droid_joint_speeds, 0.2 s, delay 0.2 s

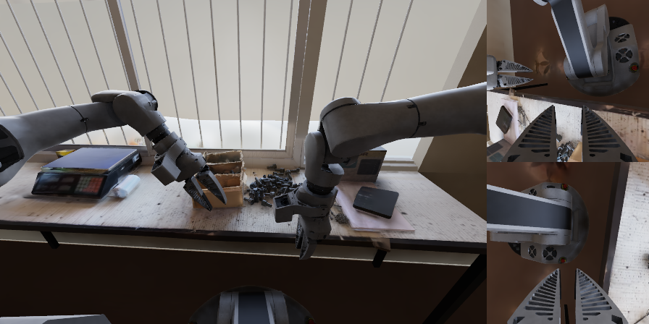R joints 14 -51 -105 -136 52 -78 29, 137 -142 74, 9 0 -100, 100 3 9, 27. L joints 5 52 78 -76 -1 -75 -66, 230 104 180, -8 -52 -85, 12 84 -53, 47. Base. Camera -238 26 565, 88 -1 -47, -2 -100 -2

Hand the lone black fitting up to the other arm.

[0.00, 0.00, 0.00, 0.00, 0.00, 0.00, 0.00, 0.78, 0.00, 0.00, 0.00, 0.00, 0.00, 0.00, 0.00, 0.61, 0.049, 0.000, 0.00]
